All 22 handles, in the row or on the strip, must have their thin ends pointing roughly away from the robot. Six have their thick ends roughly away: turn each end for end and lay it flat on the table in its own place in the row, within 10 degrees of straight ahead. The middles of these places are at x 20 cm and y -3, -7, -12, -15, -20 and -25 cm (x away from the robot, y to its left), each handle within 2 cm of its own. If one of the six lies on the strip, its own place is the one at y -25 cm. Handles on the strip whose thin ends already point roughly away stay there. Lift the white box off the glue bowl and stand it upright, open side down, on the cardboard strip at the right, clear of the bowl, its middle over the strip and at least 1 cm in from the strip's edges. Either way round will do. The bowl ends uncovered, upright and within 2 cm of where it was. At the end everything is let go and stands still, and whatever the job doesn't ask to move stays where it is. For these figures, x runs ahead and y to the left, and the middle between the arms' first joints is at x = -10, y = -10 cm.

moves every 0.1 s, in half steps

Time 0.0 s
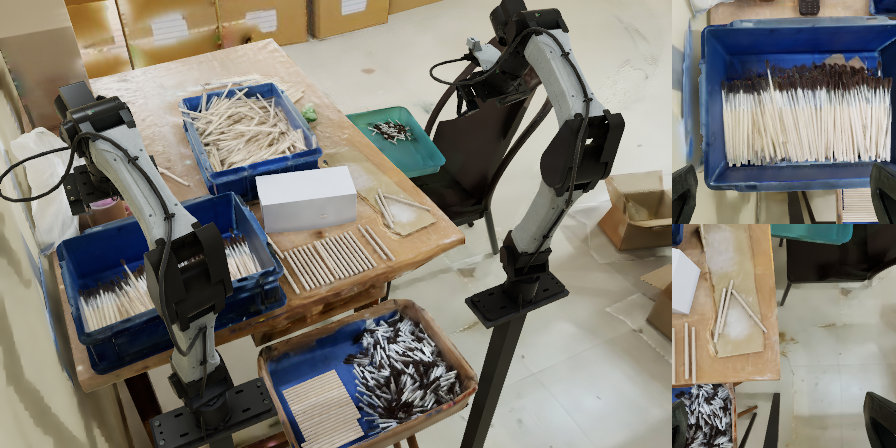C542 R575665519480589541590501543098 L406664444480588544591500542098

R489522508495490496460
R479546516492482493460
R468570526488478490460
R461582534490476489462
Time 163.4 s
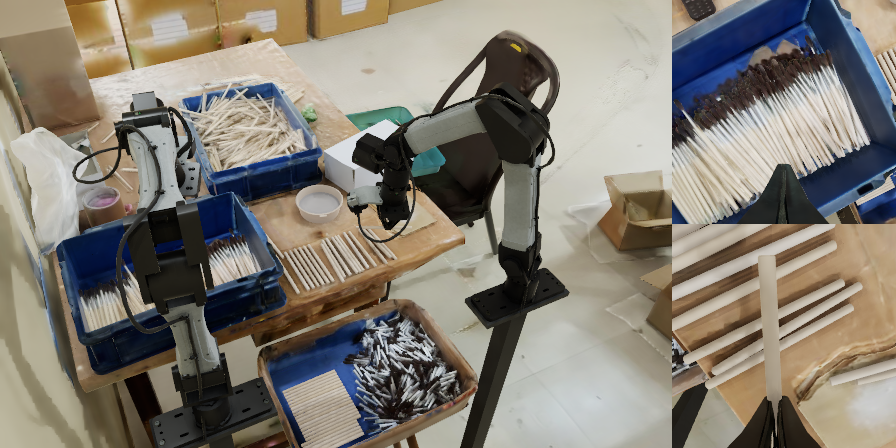C542 R529733500495599510498490599005 L427682464500591541600501498000

R439516474487570498496
R439516474487570498496
R439516474488568499496
R437516475488568499496
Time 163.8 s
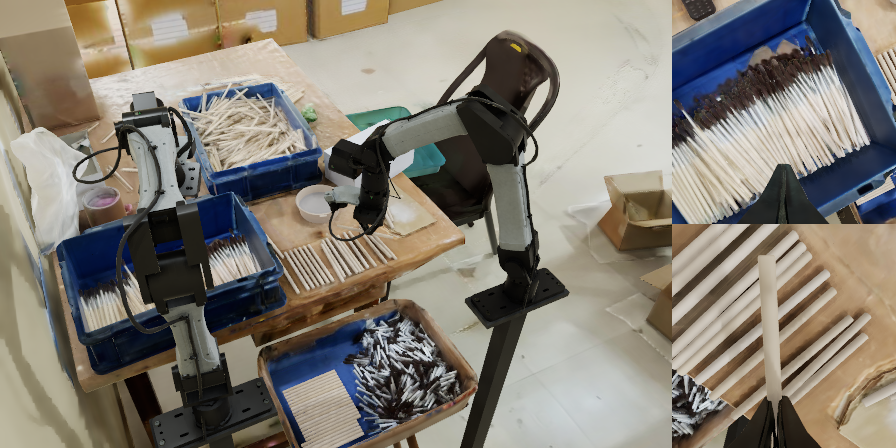C542 R518733496496600508527494596005 L427682464500591541600501498000

R436518473488568499496
R435518471488568502496
R437520470488568502496
R438520472488568502496
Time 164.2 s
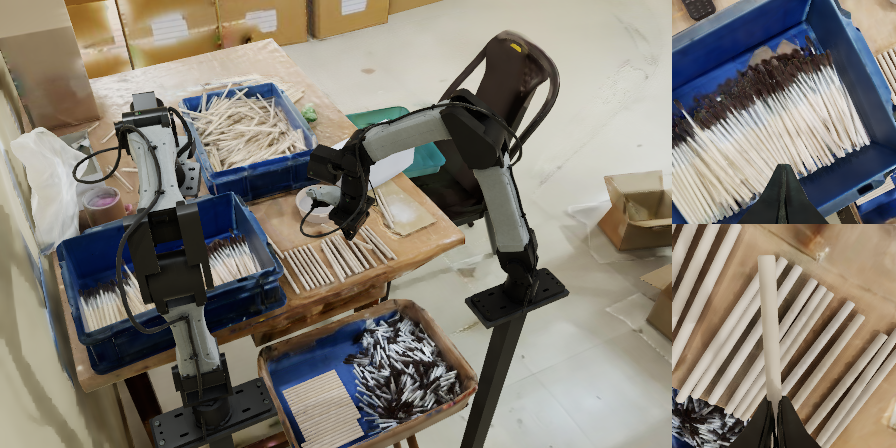C542 R506733492495600505553498585005 L427682464500591541600501498000

R434520474489568501496
R435520475489568501496
R442522476489566501496
R465522485493550499496
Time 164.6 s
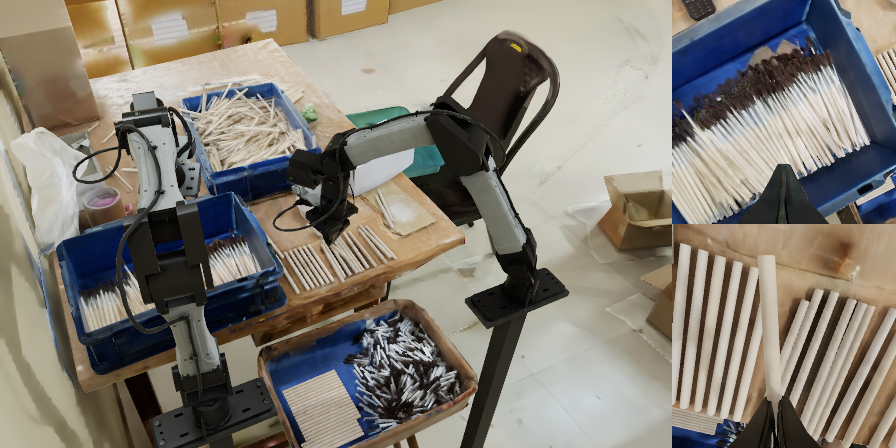C542 R495733488492600503574504567005 L427682464500591541600501498000

R474522489493550499496
R477522492493554499496
R484534495494542497496
R494544497494528494496
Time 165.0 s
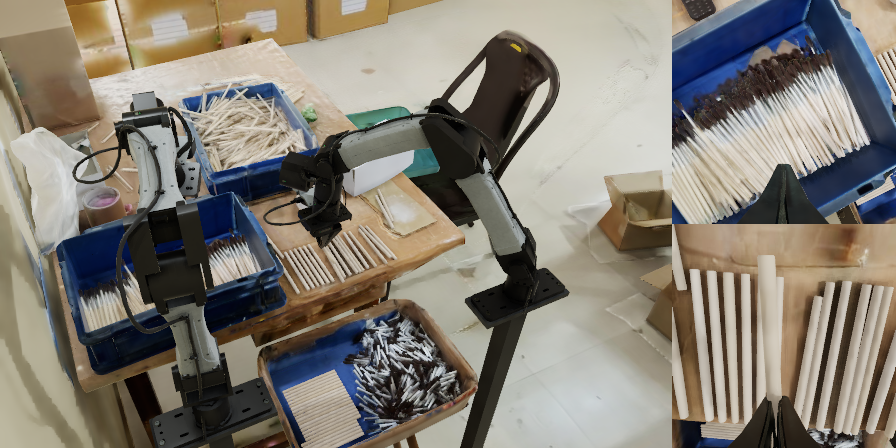C542 R492733486491600503586506550005 L427682464500591541600501498000

R504550498495516491496
R503546501497510490496
R503544501497508490496
R503544501497506490496
